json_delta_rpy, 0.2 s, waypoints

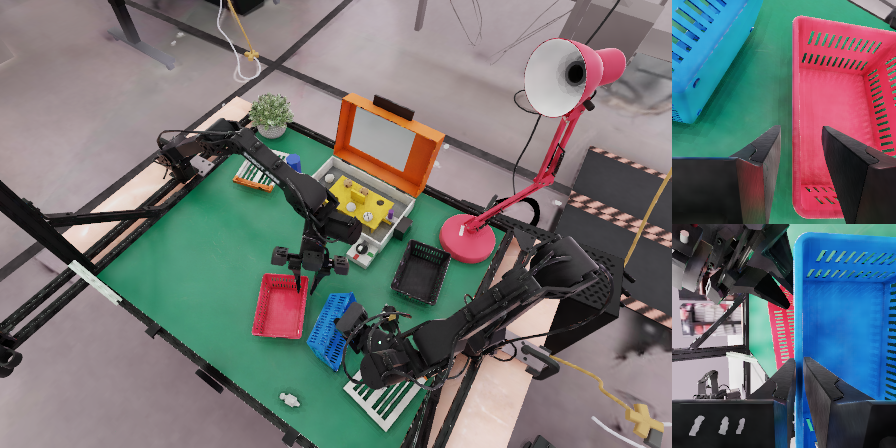R -153 -196 115, 10 90 -42, 6 -43 -90, 5. L -112 -74 65, -66 -22 -72, -48 86 18, 26. Camera -389 -344 914, 46 31 -83, 55 -83 0

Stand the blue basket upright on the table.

{"right": {"position": {"x": 3.5, "y": 4.4, "z": 29.7}, "rotation": {"roll": -3.8, "pitch": -2.2, "yaw": 1.5}, "grip": 0.00}, "left": {"position": {"x": 36.2, "y": 12.7, "z": 28.5}, "rotation": {"roll": 1.0, "pitch": -1.0, "yaw": 2.7}}}
